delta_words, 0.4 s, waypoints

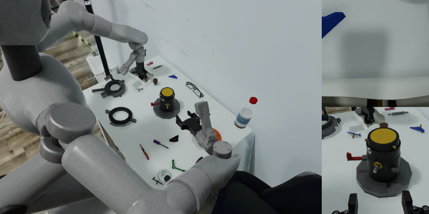R 103 693 505, -40 31 86, 91 1 42, 50. L -122 863 940, 0 100 1, -76 -1 65, 15. Camera 878, 0 78 63, 100 0 0

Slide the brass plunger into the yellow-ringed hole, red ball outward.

R right 0 close 1 L right 2 down 2 near 1 tipaway 0 close 1
